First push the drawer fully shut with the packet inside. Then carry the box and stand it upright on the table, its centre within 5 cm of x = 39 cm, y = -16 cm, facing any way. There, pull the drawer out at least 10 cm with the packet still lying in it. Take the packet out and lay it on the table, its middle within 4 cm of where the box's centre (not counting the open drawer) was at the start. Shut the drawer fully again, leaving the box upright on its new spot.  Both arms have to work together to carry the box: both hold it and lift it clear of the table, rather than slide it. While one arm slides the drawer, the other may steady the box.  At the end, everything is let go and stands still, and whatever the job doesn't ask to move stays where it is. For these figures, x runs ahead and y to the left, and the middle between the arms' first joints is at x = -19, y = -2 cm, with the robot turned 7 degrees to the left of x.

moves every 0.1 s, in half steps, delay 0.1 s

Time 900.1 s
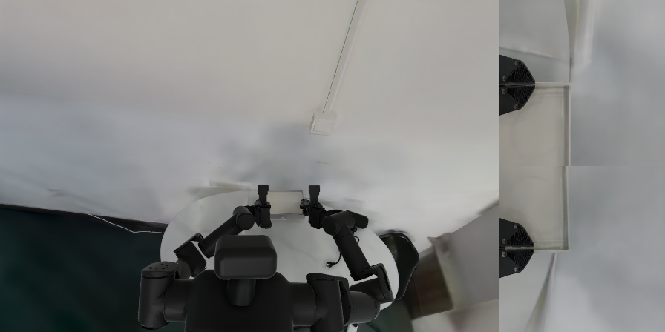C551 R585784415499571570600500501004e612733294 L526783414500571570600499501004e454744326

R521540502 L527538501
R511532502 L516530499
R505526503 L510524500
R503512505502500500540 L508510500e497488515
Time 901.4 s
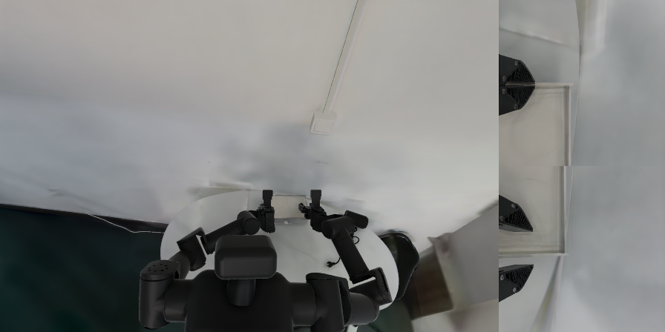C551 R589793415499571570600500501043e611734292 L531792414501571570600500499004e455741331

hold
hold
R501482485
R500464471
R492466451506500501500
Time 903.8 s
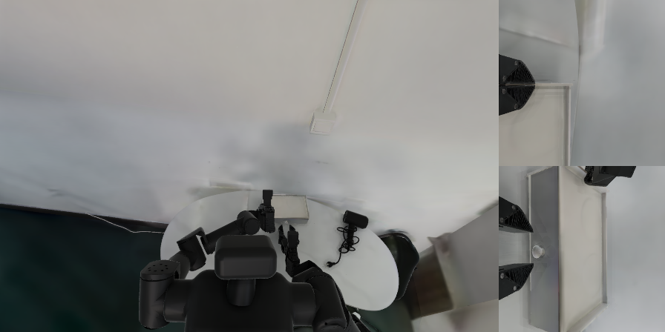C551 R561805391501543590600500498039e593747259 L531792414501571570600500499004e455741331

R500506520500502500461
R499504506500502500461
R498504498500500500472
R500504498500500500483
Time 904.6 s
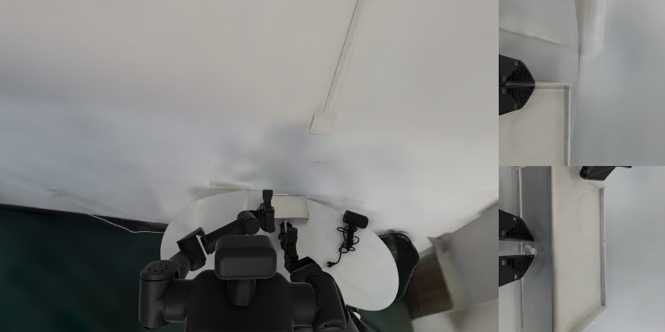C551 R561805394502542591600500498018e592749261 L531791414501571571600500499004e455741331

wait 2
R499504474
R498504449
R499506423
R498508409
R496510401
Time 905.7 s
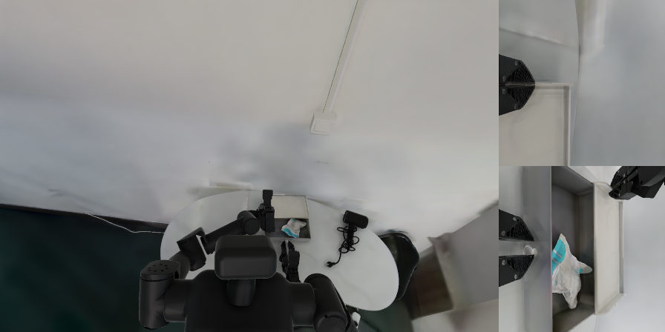C551 R560807367502542590600500498018e595740243 L531791414501571570600499499004e455741331

R499504486
hold
hold
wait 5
R500500498500500500514 L500500500500498500518
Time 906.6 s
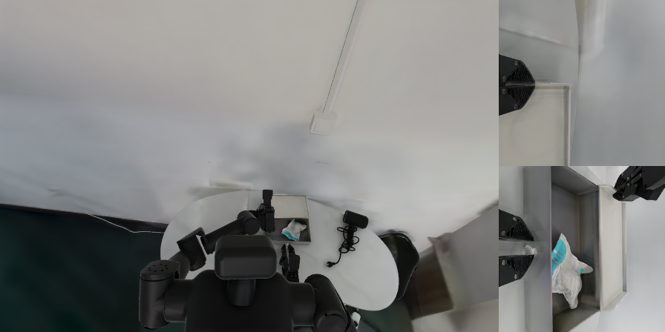C551 R560808364502543590600500498018e594738241 L531791414501571570600499499004e455741331

R500500498500500500513 L500500500500498500518
R500480492494504501525 L498482490500500500538
R502456487489508504518 L492466479498500502529
R501432494481514506540 L471454475498500502540e458494513
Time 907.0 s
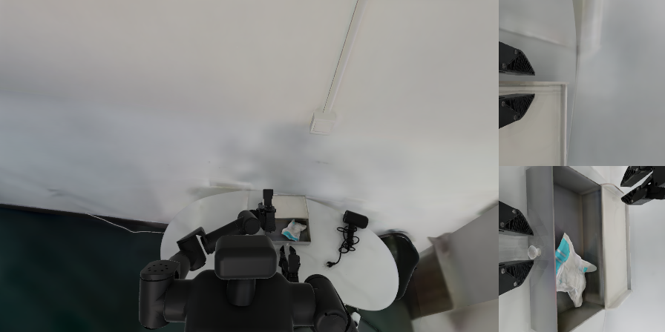C551 R560807362504547588600501495036e595738240 L531788413501570571600499500031e453741331

R502426498473518507540 L448450476500500500540e437494513
R502418518470520512540 L411452483502500502540
R507422533467524511534 L394458480500500502540
R516434558469526510522e420592598 L378472482502498502533
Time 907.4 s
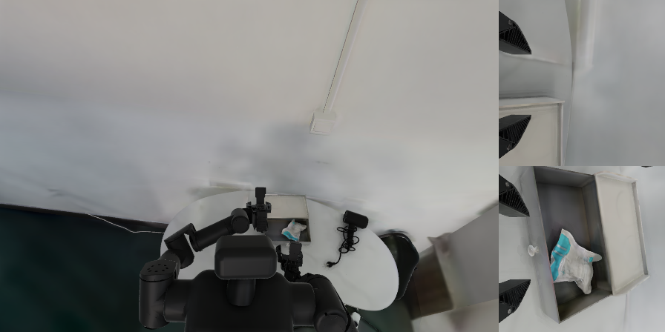C551 R560796359512572568597504478088e592741246 L516776408501570571600500499087e437740331

R520454571470526512512e410592632 L378482480504500501521
R531476582469530510500 L374496474504502501510
R534490587469528510500 L374500474506502501500
R526496580471524510500e724370702 L372506473506500501500e387484427
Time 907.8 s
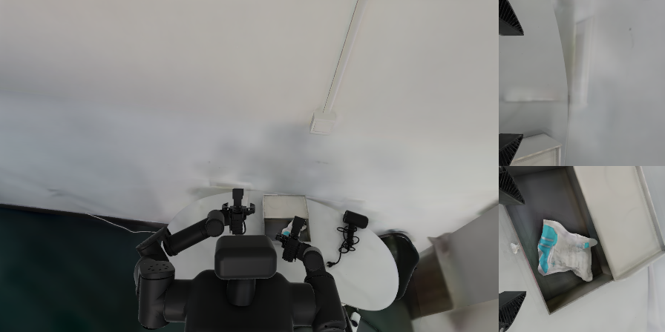C551 R562792369515587548592506462100e584752268 L495772405502567574600499498109e416738325

R547510560465522501500e699348690 L373504475506500501500e392474420
R559514541466520495500e614378642 L372506473507500503500
R561500539482516489500e546428585 L369504475507498503500
R517492523496506499500 L372506473505500503500
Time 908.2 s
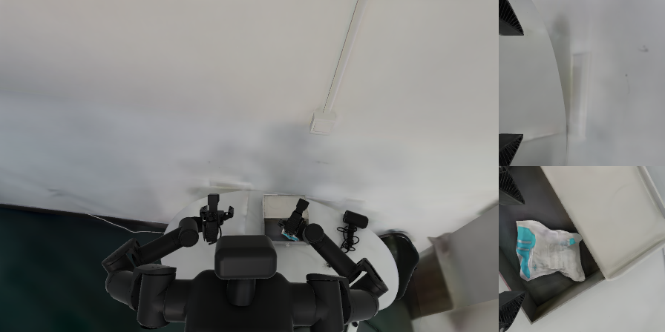C551 R567795378515595527586501449100e610734296 L470771401503562578600498497109e394730310

R507492513 L370506473507500503500
R505494505 L387508476
R503496504e515476513 L405510476501498504500
R503496504e520470516 L436508484
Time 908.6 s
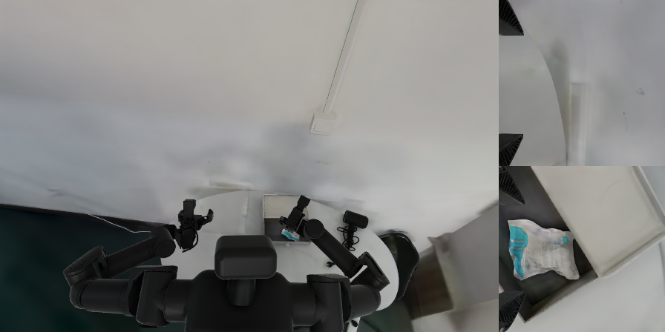C551 R567795380515596525585501448100e611730300 L445770397504558582600498496109e377711297

R505492505 L456510486500500502500
R501496504 L478508492
L487510495
L495508497
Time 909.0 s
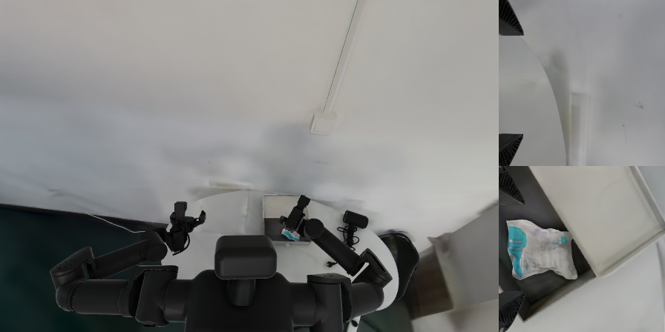C551 R568794381516595526585500448100e613728301 L440771396504557582600499496109e374704294

L493506497
L493506497
L493508497
L495506497
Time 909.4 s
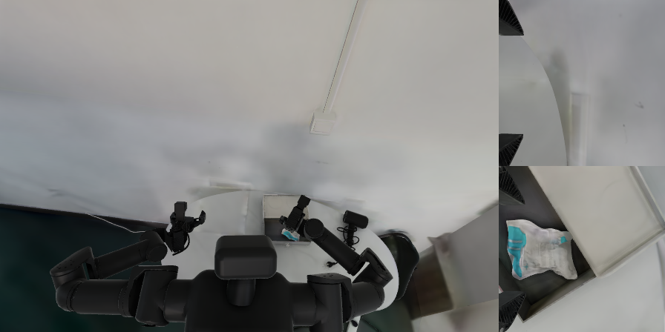C551 R568794381516595526585500448100e613728302 L440771396504557582600499496109e374704294

L497504496
hold
hold
hold
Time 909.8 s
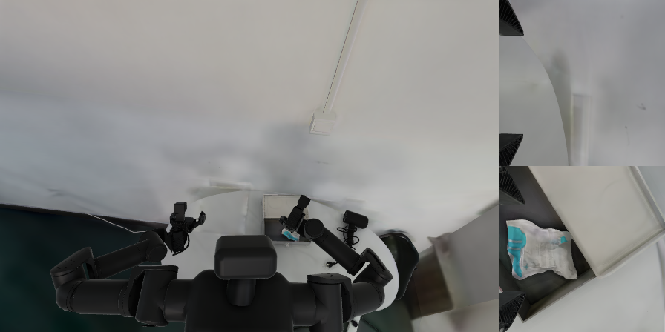C551 R568794381516595526585500448100e613728302 L440771395504557582600499496109e374704294

hold
R499524506500500500508
R498546513500500500508
R503564514500498498506
R509570516
R510558510e491502514
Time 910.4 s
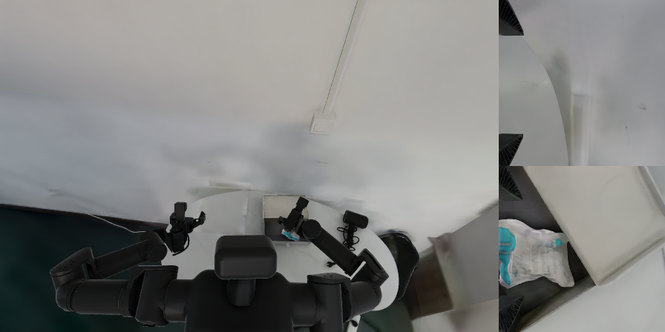C551 R569805384516595527586501448107e611730303 L440771395504557582600499496109e374704294

R508544509e495498513
R505522507498500498460
R502508502498502500460
R498502500500500500460
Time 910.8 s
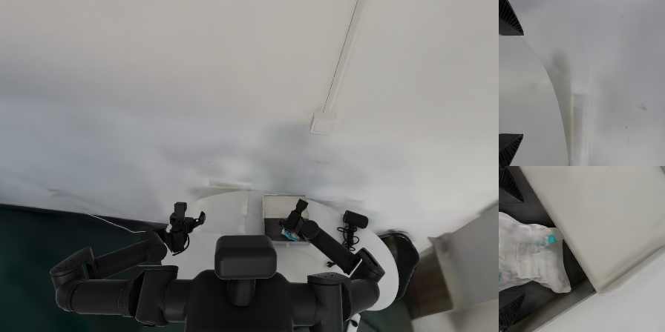C551 R570810385516595526585500448094e610730304 L440771395504557582600499496109e374704294

R500502500500500500460
R500502498500500500460
R500504498500500500460
R500504498500500500460
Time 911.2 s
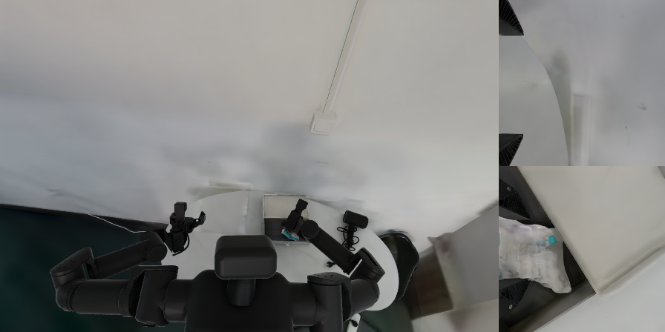C551 R570810386516595526585500448071e610730305 L440771395504557582600499496109e374704294

R500502498500500500460
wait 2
R497496496496494501490
R495488495490488502490
R493484495483476506490
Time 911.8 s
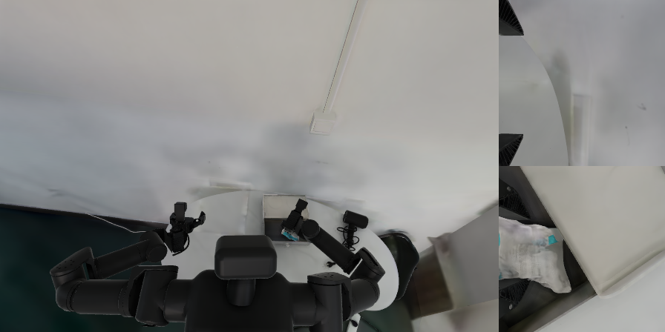C551 R569810385514596524587500451071e610729306 L440771395504557582600499496109e374704294

R498482500477466507490
R501482504475462507490
R495480507473458507490
R493480505473460507490e470462575
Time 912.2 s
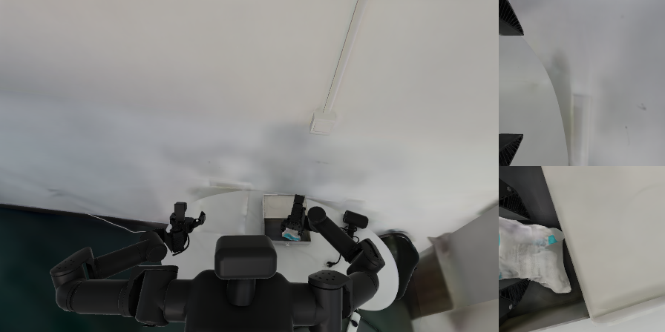C551 R568808382504600508597498475071e609724313 L440771395504557582600499496109e374704294

R491480508475464507490e462460577
R499472496484476503490
R497462484494488501490
R500438480
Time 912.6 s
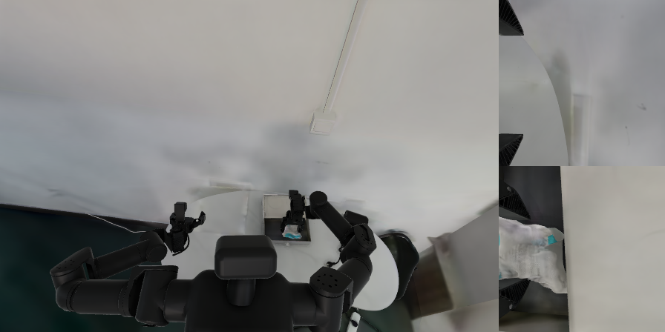C551 R566802380500600492600500497071e606717324 L440771395504557582600499496109e374704294

R499416484
R478418494509492502490e534446497
R458430496513484504490e525446503
R425454501515478501490
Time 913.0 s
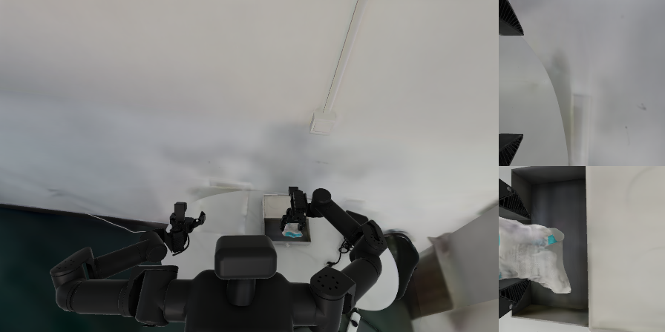C551 R562789377498600494600502501071e610712323 L440771395504557582600499496109e374704294

R393474507515476501490
R369490506515474503490
R365496509515476505490e445498550
R364504515515476505490e436494556
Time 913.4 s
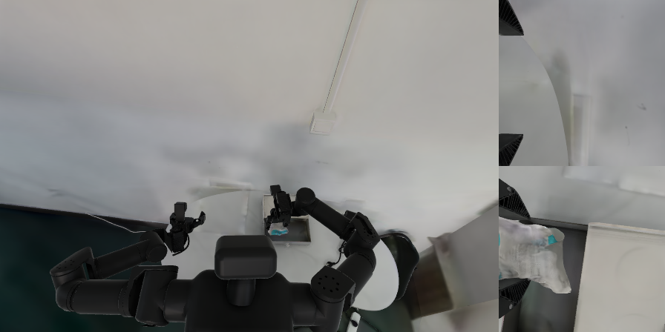C551 R537784378495600505598504519071e602711330 L440771395504557582600499496109e374704294

R371506528516474501490
R373518540515476503490
R379528549513478504490
R392538562511480502490
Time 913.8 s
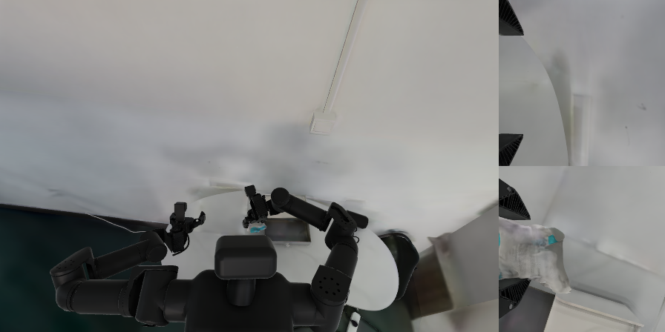C551 R511788386492598516594502535071e585712340 L440771395504557582600499496109e374704294

R398542571511480502490
R414552570511484502490
R423560564510486500490
R453568538506492499490
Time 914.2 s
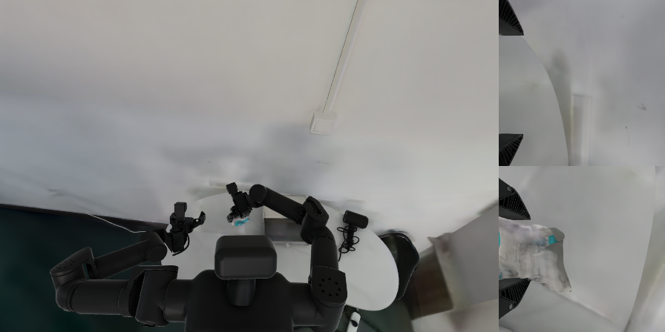C551 R494798399487597521589502546071e566713346 L440771395504557582600499496109e374704294

R473566516
R493556505
R496542499
R500522500500500498538
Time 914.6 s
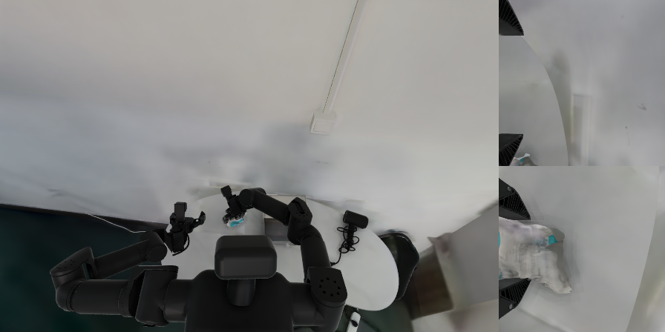C551 R489809403487597522588501548071e554714346 L440771395504557582600499496109e374704294

R500508498500500498538
R500502500500500500533
R500500500500500500517
R500500500500500500505
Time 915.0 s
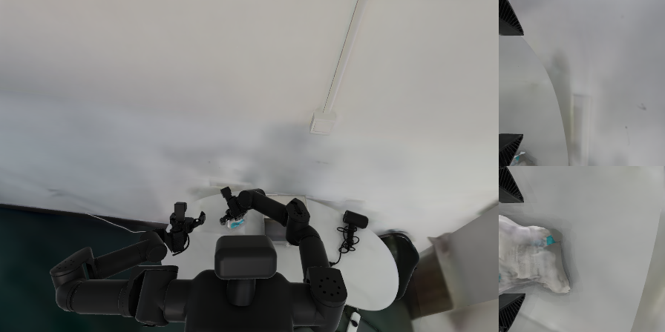C551 R489811403487597522588501548108e553715345 L440771395504557582600499496109e374704294

hold
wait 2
R505476495
R508452490
R516434476502502502500
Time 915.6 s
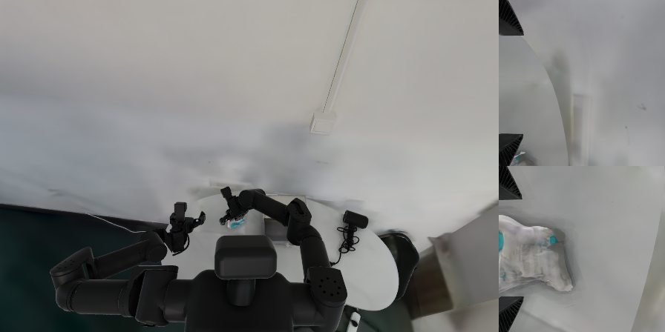C551 R490807401488597522588500548108e559715345 L440771395504557582600499496109e374704294

R525426462507504503500
R547450431513512505500
R565474407518518507500
R574492383518520509500
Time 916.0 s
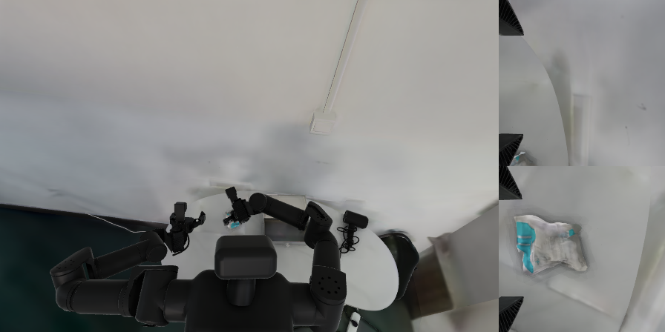C551 R500796390489594533592497539108e578719338 L440771395504557582600499496109e374704294

R574490383520520508500e618558397
R581492386520520508500
R586494391520522508500
R603500404520524506460
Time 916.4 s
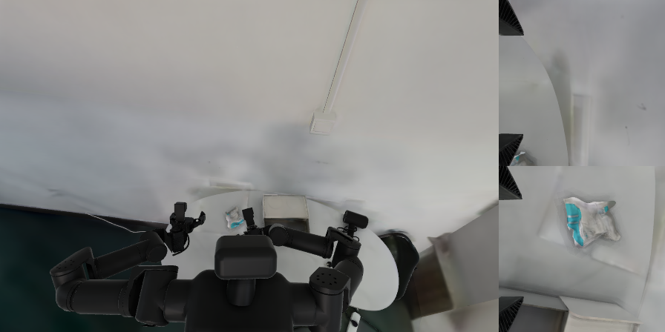C551 R517792371492585552597496523108e602727317 L440771395504557582600499496109e374704294

R611506412518522507460
R622514435515520505460
R629520452515520505460
R624520467515518503472e562440404
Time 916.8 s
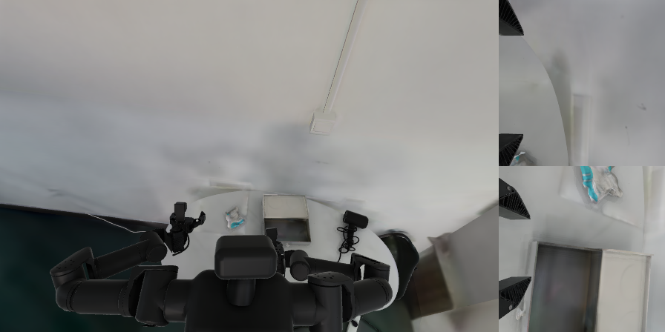C551 R538793361496577564600498508067e618723298 L440771395504557582600499496109e374704294

R614522469511516502482e545444422
R584514479506512501493
R558512484504508499500
R525504493
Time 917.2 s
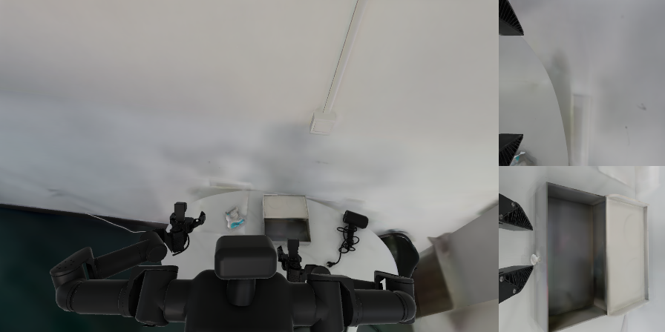C551 R559795357502570571600500498045e627713284 L440771395504557582600499496109e374704294

R509506492
hold
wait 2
R500520508
R501540516
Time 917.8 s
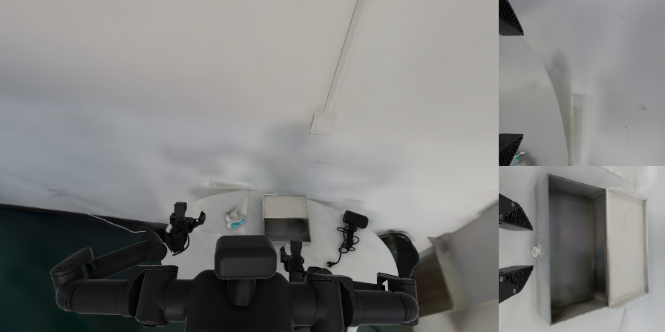C551 R560797357502571571600500497045e627713284 L440771395504557582600499496109e374704294

R501552524
R502556530
R501534545
R501510555
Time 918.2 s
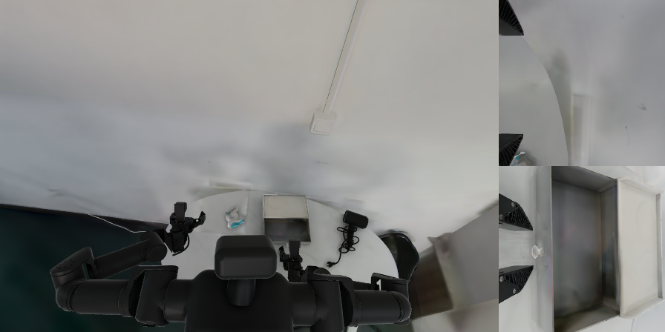C551 R560807361502571570600500497045e624718285 L440771395504557582600499496109e374704294

R501494577
R501492587
R504488599
R502488600
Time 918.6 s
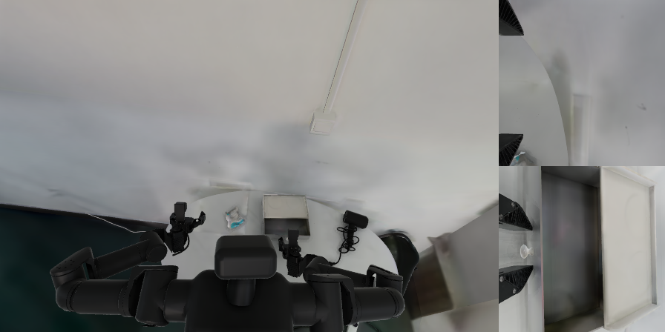C551 R561808377502571570600500497045e621721291 L440771395504557582600499496109e374704294

R502488591e479522529
R501488586e478522525
R502492563
R501494547
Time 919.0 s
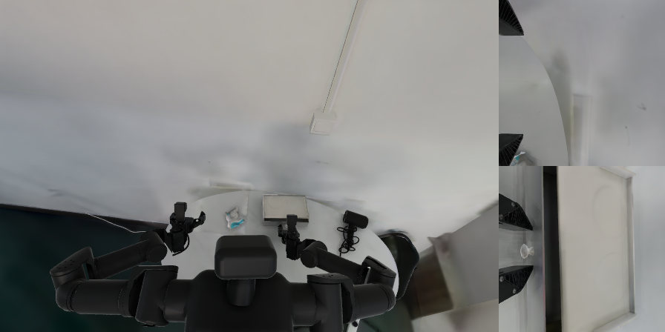C551 R561807392502571570600500497045e618724296 L440771395504557582600499496109e374704294

R499496525
R498496511
R499496504
R499496504
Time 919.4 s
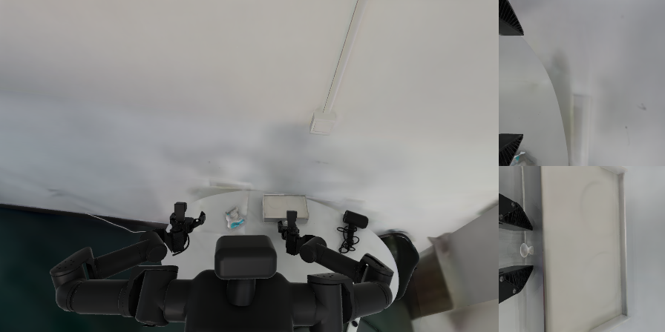C551 R561807395502571571600500497045e618724298 L440771395504557582600499496109e374704294

R499496504
R499496504
R499496504
R499496504
R497484484
R496470462
R506442440500500500540
R516418429498500500540
R527402443500500500540
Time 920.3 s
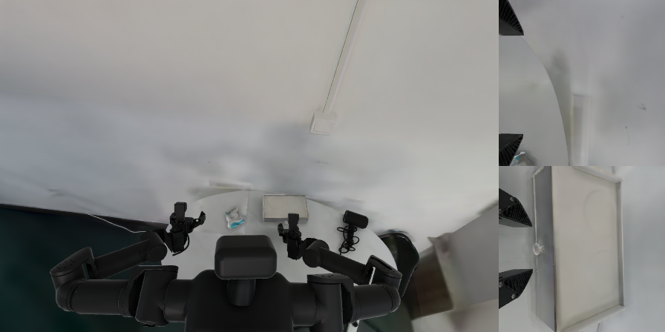C551 R562798387502571571600500497063e622719294 L440771395504557582600499496109e374704294

R532400457500500500536
R525422473502500500524
R517442484502498500514
R508472490500500500505
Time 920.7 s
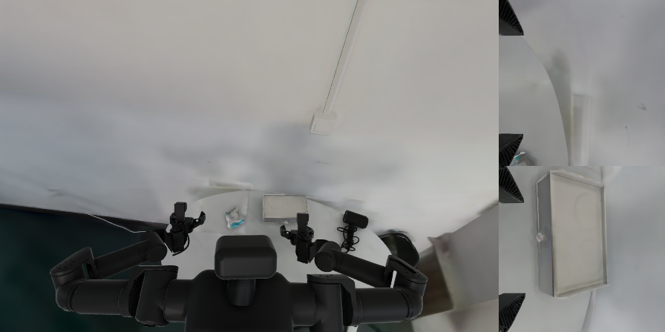C551 R567781379502571570600500497105e629704288 L440771395504557582600499496109e374704294

R504488499
hold
hold
hold
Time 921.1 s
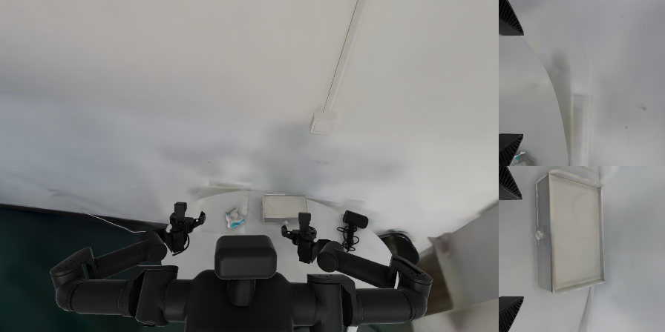C551 R568779378503571571600500497108e630701287 L440771395504557582600499496109e374704294

hold
hold
hold
hold
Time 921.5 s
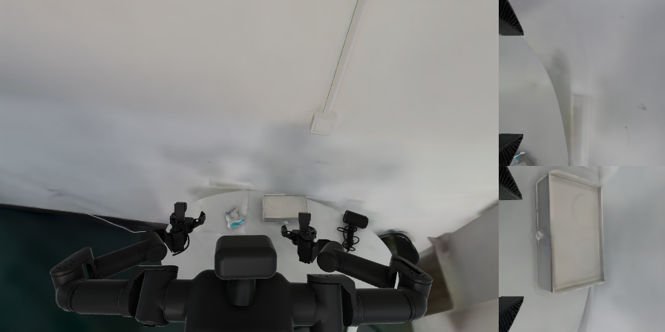C551 R568779378503571571600500497108e630701287 L440771395504557582600499496109e374704294

hold
hold
hold
hold
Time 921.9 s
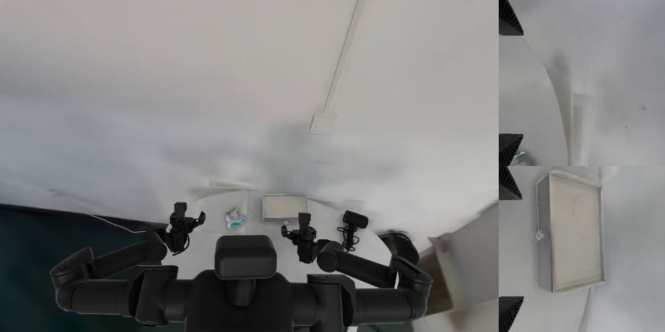C551 R568779378502571571600500497108e630701287 L440771395504557582600499496109e374704294

hold
hold
hold
hold
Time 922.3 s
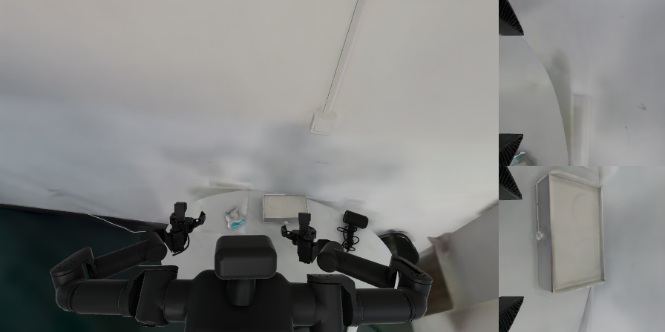C551 R568779378502571571600500497108e630701287 L440771395504557582600499496109e374704294

done
